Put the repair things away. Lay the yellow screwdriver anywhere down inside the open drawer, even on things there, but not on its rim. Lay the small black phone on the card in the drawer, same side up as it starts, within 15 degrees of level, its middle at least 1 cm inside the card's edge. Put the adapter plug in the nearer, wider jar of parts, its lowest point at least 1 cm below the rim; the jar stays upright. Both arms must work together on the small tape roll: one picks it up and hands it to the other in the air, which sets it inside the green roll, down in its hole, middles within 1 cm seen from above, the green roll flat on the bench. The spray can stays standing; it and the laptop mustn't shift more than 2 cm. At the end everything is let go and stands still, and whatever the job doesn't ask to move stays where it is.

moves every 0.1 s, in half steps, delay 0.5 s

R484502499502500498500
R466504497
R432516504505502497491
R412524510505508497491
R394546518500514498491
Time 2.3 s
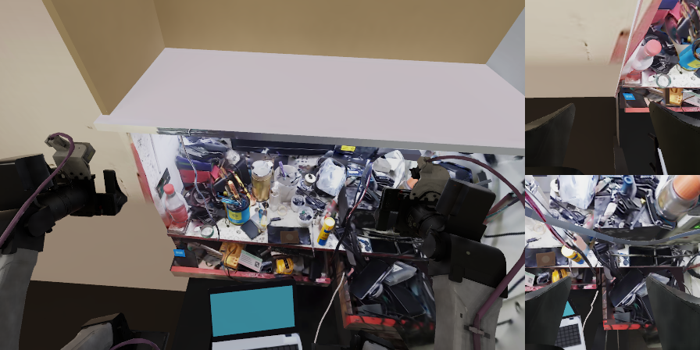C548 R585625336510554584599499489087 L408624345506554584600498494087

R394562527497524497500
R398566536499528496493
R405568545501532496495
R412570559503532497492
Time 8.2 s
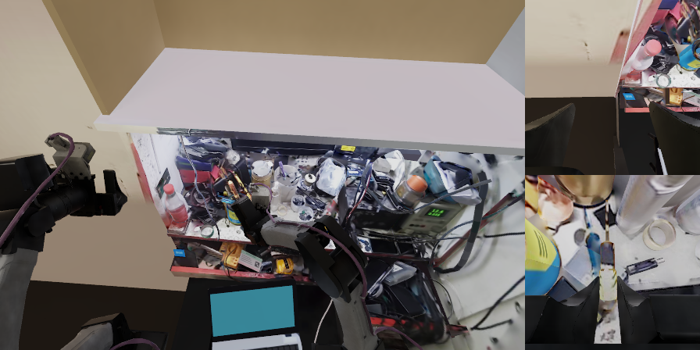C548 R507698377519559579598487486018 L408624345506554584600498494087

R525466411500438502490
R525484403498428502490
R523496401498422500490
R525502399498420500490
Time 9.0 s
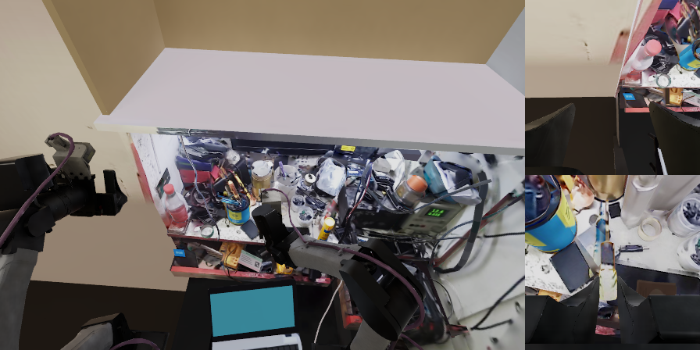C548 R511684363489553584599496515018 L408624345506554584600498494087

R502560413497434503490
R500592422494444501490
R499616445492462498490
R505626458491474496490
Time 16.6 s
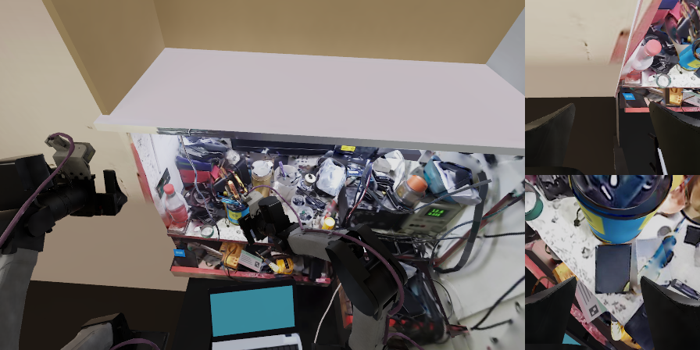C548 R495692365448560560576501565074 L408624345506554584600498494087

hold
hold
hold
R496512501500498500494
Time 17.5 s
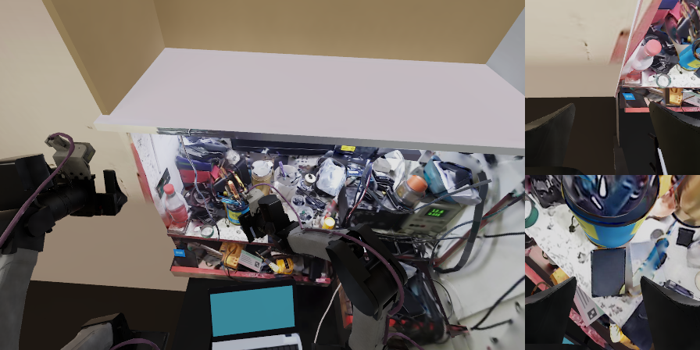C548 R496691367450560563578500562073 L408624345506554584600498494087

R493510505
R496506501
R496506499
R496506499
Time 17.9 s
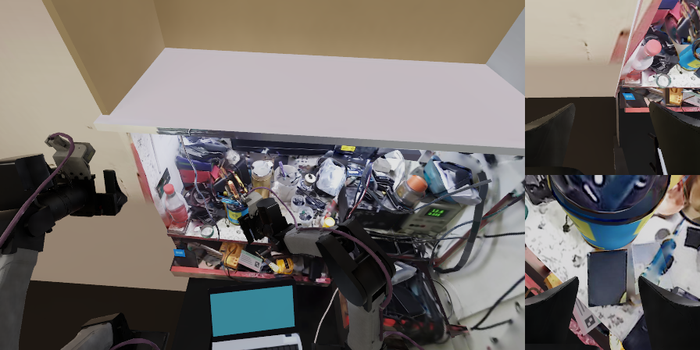C548 R494698369450560563578500562069 L408624345506554584600498494087

R496506499
R496506499
R497506497
R499506496
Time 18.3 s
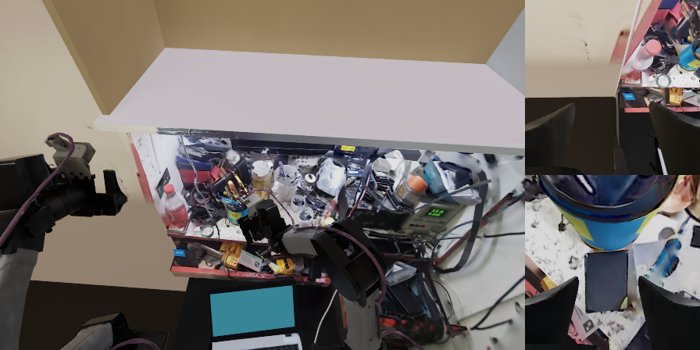C548 R494700369450560563578500562069 L408624345506554584600498494087

R499506496
R499506496
R499506496
R499506496
R501506496
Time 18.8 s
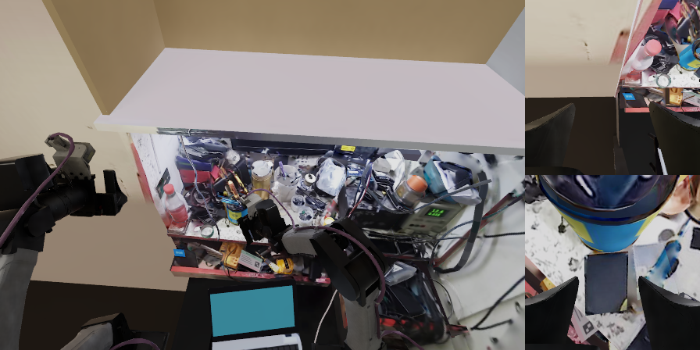C548 R494700370450559563578500562069 L408624345506554584600498494087

R501506496498500500460
R501506496498500500460
R501504496498500500460
R501504496498500500460
R501504496498500500460
R501504496498500500460
R501476496502500502490
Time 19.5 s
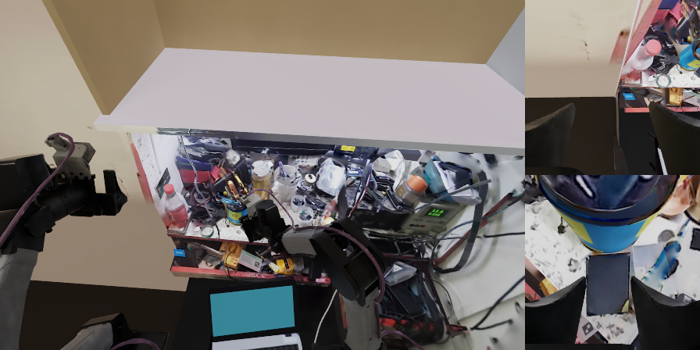C548 R494700370450559564578500562050 L408624345506554584600498494087

R498448498505500505490
R501434476505508505490
R501420455507514506490
R502418425509528508490
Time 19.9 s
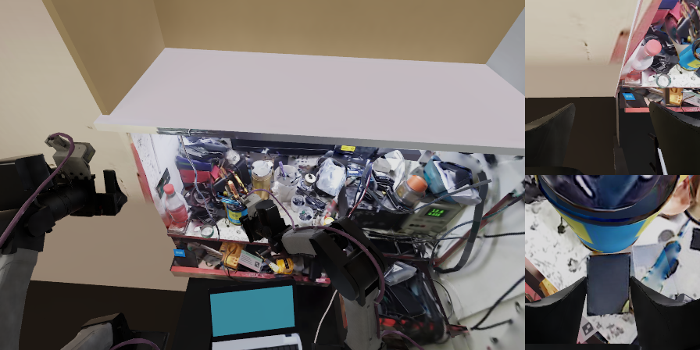C548 R494700370450559564578500562049 L408624345506554584600498494087

R507422408510544508490
R514456407509556508490
R521486421508564510490
R533542458505560505490
R538578486504556501490
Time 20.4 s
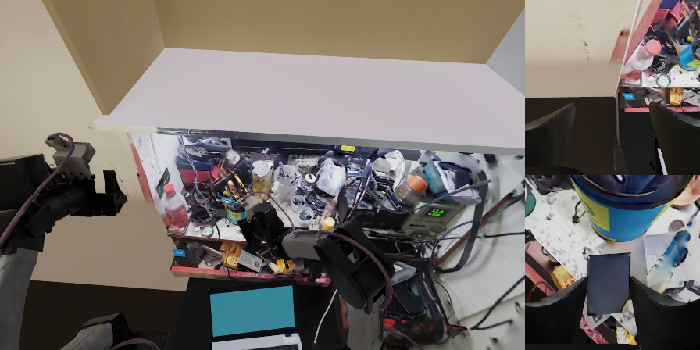C548 R493697363451561562579500562049 L408624345506554584600498494087

R536584516504542499490
R535580520504530499490
R525542526508518502490
R521522525508514502490
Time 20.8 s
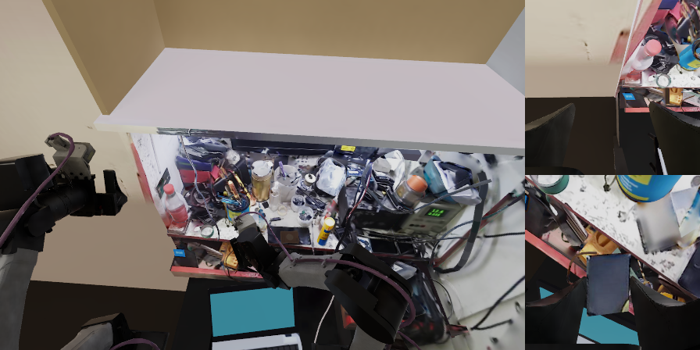C548 R490696344462561570588500548049 L408624345506554584600498494087

R520502521506512501490
R519492518506510501490
R517484518507510504490
R517482518507510504490
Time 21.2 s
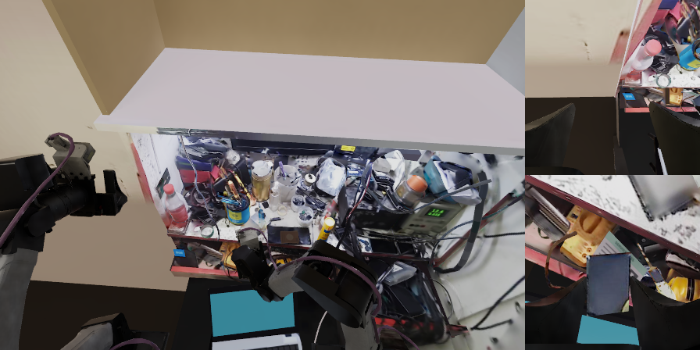C548 R492712343475562574594499533049 L408624345506554584600498494087

R519484518506510501490
R519486516506510501490
R515486515506508501490
R510486510506506501490
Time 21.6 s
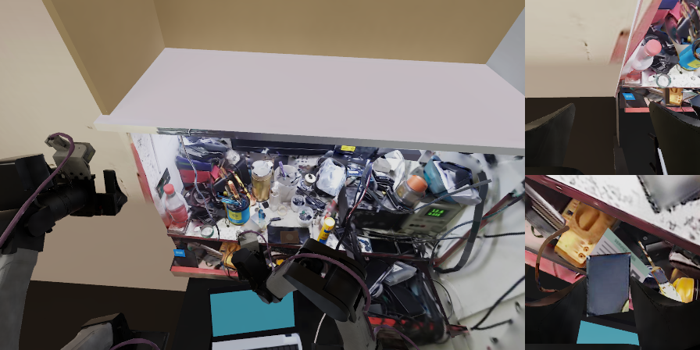C548 R492715343475562574595499532049 L408624345506554584600498494087

R503486507
R499486506
R497486505
R495488503
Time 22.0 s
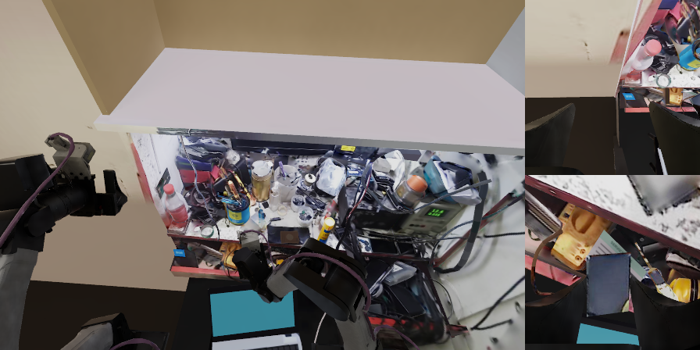C548 R494715344477561576595499530049 L408624345506554584600498494087

R495490503
R498494502
hold
hold
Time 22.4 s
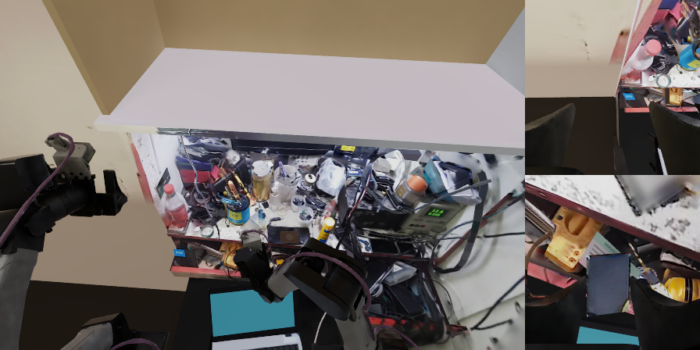C548 R495715345479560577596497528049 L408624345506554584600498494087

hold
hold
hold
R497506503
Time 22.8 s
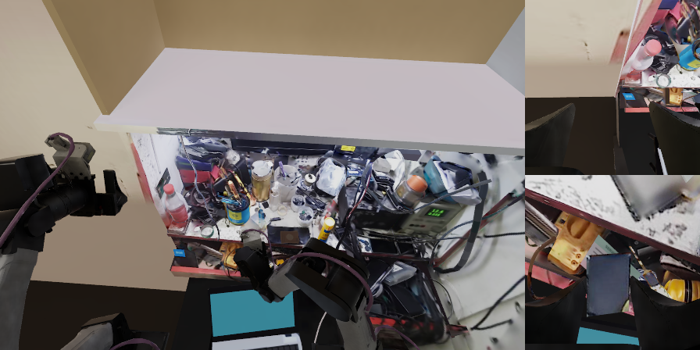C548 R495714345478559577596498528049 L408624345506554584600498494087

R494510509500500502490
R490522518501500504490
R484536525501498504490
R493556515
R499566504493496494490
R501556496493494492490
R504548493493494492490
R499536494493494494490
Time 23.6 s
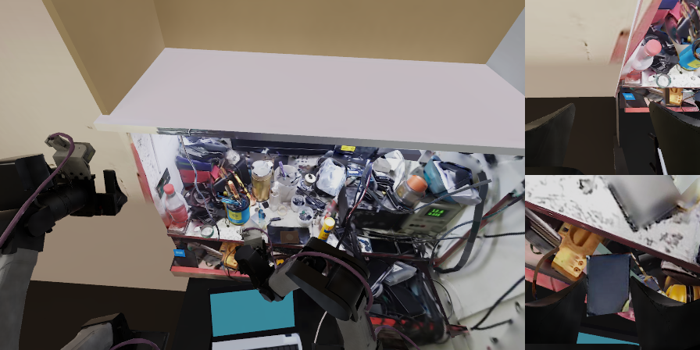C548 R494713348477556580596501527049 L408624345506554584600498494087

R499532494493494494490
R497530493493494494490
R497530493495494493490
R497530493495494493490
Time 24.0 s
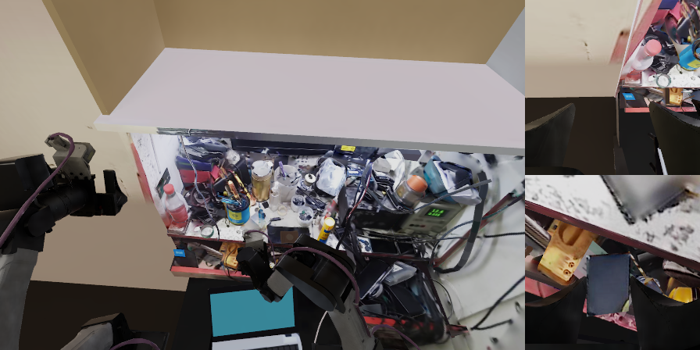C548 R495719349478557579597501526049 L408624345506554584600498494087

R497528493495494495490
R495518497497494497490
R492506500
R491500502
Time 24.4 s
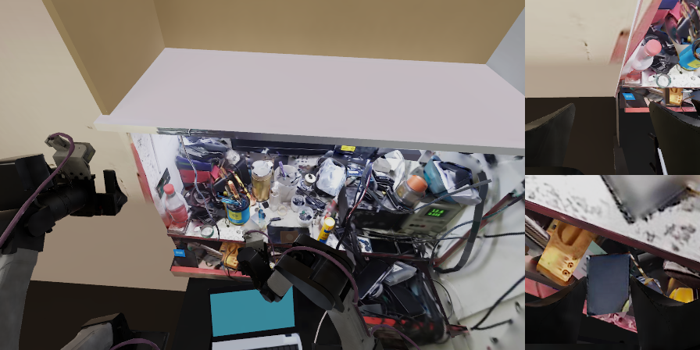C548 R495719349478557579597501526049 L408624345506554584600498494087

R493498503
R498498502
hold
hold
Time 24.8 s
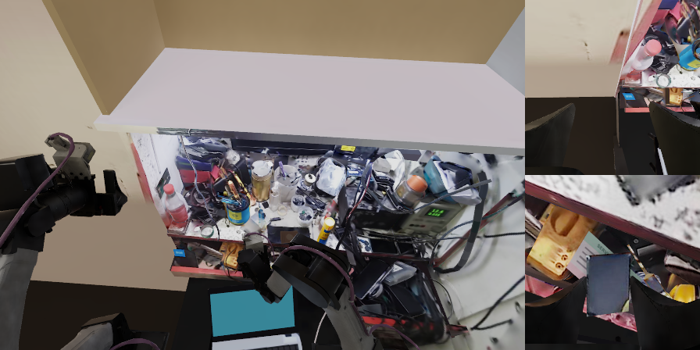C548 R496723348478560577596499528049 L408624345506554584600498494087

hold
R500500500500502500514
R500500500500502500513
R500500500500502500512
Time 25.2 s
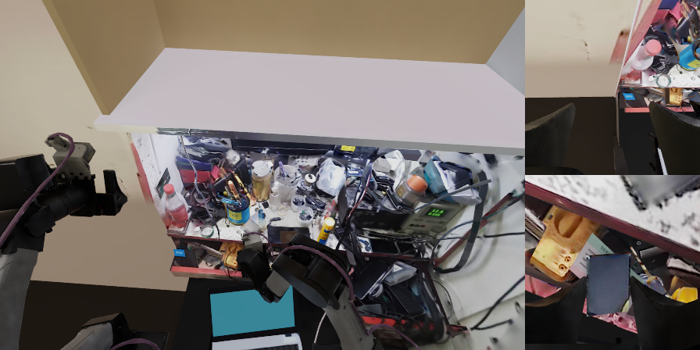C548 R495723348477559577596499529049 L408624345506554584600498494087

hold
hold
hold
R495476503502502502500
R490450508505502505500
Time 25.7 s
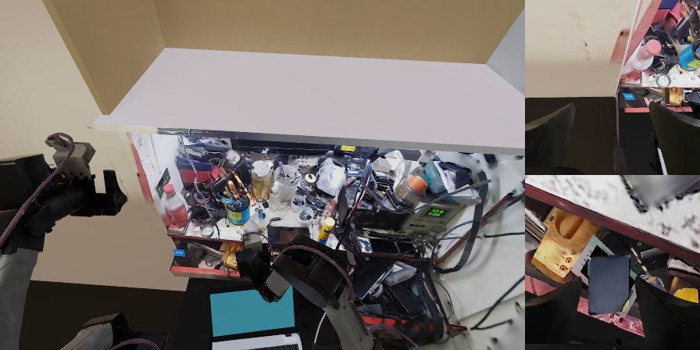C548 R495723348477559577596499529061 L408624345506554584600498494087

R491412504507502508500
R487376503508502510500
R495344505510502510490
R503336503508502510490
R517342528508506510485
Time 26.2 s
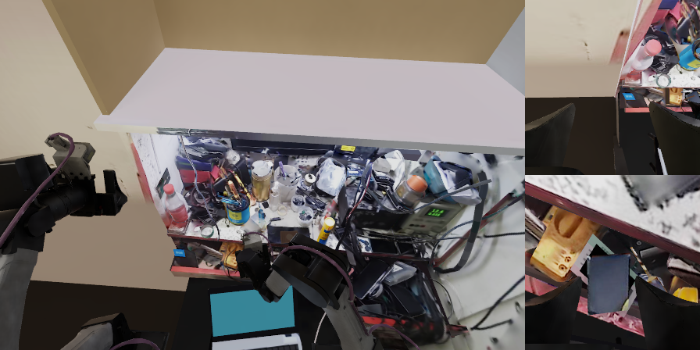C548 R496723348478560577596499529062 L408624345506554584600498494087

R527352555510510510491
R553408589505516505487
R572458605498520498492
R587484612497522497486
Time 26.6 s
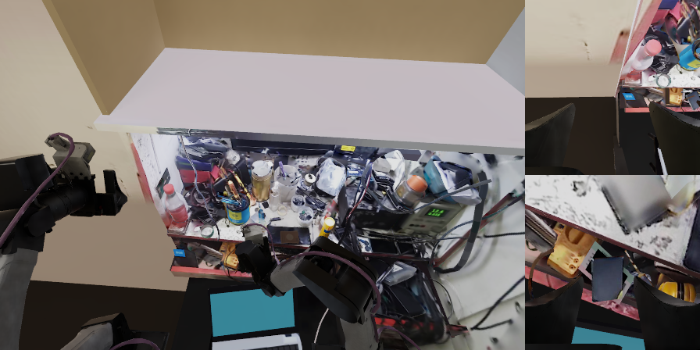C548 R496708347479561577596498528055 L408624345506554584600498494087

R592494614497524497491
R598498607497522497491
R597496602498522498500
R579506582498516500500
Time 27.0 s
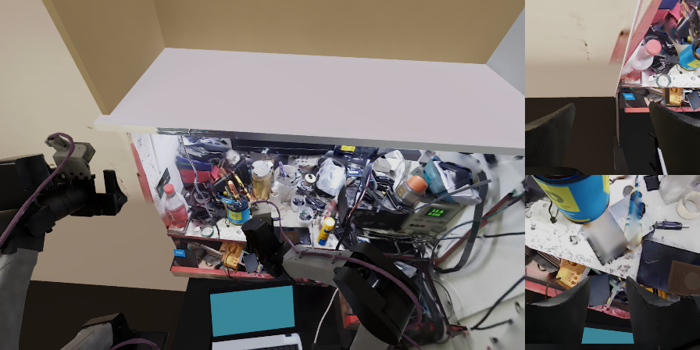C548 R501689355482558580598501521040 L408624345506554584600498494087

R558518563498510500500
R529524539
R507522524
R495508513
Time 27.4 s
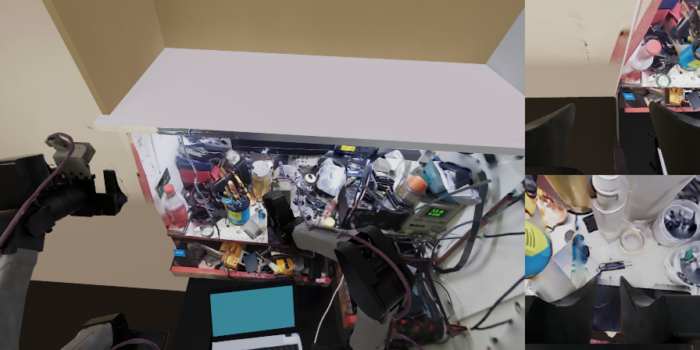C548 R520687377500559581600500500025 L408624345506554584600498494087

R494498509
R496492507
R496492507
R496492507
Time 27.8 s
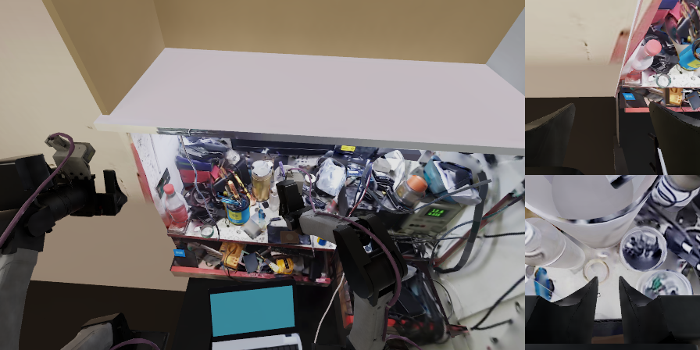C548 R530691387508560580600499491024 L408624345506554584600498494087

R496492507
R499494506
R499496504
hold
hold
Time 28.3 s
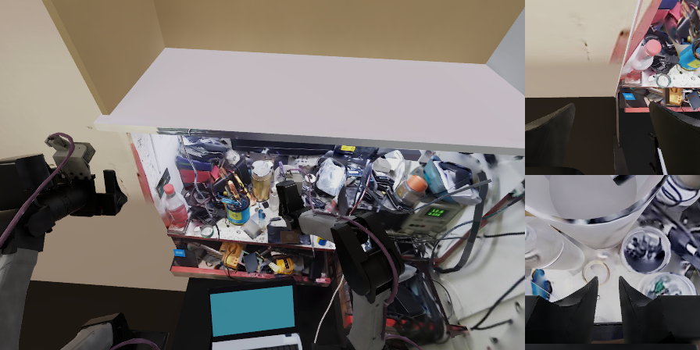C548 R530692388507560579600499492024 L408624345506554584600498494087

hold
hold
hold
R502510502
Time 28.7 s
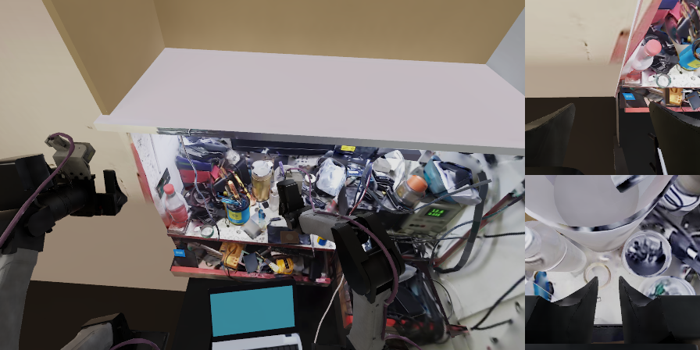C548 R530691388505560580600499494024 L408624345506554584600498494087

R503520507
R505538507
R505552507
R503548503
R502538498
R503520497
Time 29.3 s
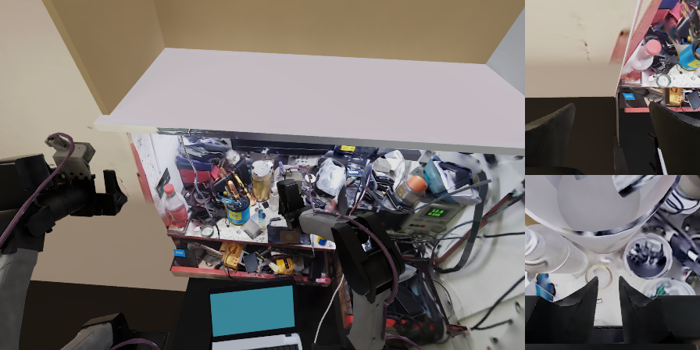C548 R529691389505559581600500494024 L408624345506554584600498494087

R503514495
R503510495
R503512495
R501512494
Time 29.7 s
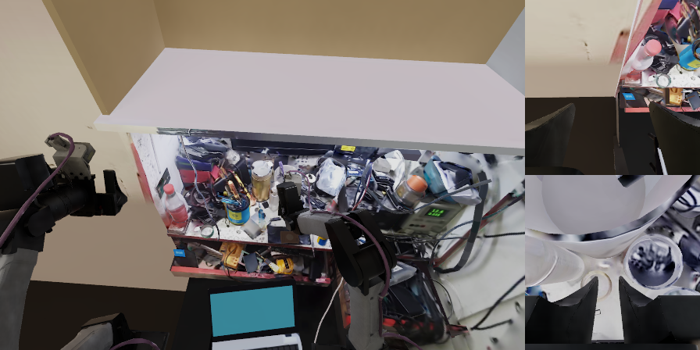C548 R530697391505559581600500494024 L408624345506554584600498494087

R503512495
R503510495
R503508495
R501508494
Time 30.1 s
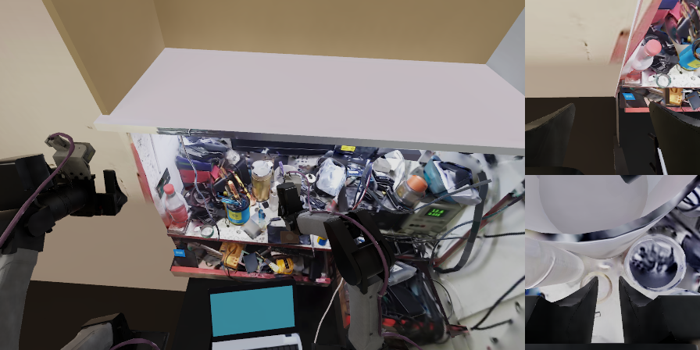C548 R530697391505559581600500494024 L408624345506554584600498494087

R501508494
R501508494
R501506494
R501506494
R501506494
R501506494
R501504496
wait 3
R500502498500500500477
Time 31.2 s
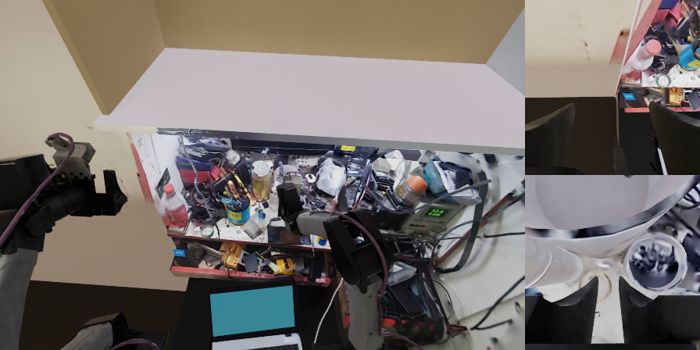C548 R530698391505559580600500494024 L408624345506554584600498494087

R500500498500500500477
R500500500500500500492
R500502498498500500494
R500502498498500500494
R500502498498500500494
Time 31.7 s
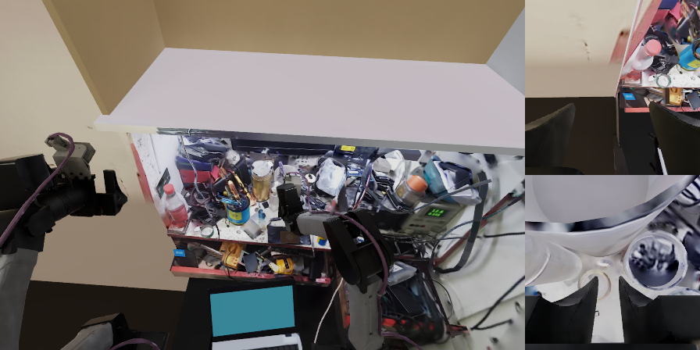C548 R530699391505559580600500494016 L408624345506554584600498494087

R500472502504500501494 L509498494503500497500
R497444505509500504494 L519496488506498491500
R493420496511496504494 L541508482505496478492
R486396489513492505494 L557520481503496468492
R472370468513482507494 L571534482500494459492
R462360447510472508494 L577538484498490453500
R435360441506468522494 L580540480497488448493
